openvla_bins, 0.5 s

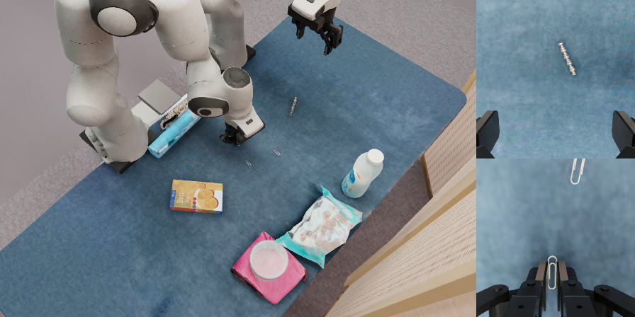R -3 -62 1315, 0 45 89, -79 55 -28, 7. L 210 -320 1102, 2 47 88, -74 -59 33, 85. Camera 1163, 0 -45 -89

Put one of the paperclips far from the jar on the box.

120 126 91 128 128 128 0 128 128 128 128 128 128 255
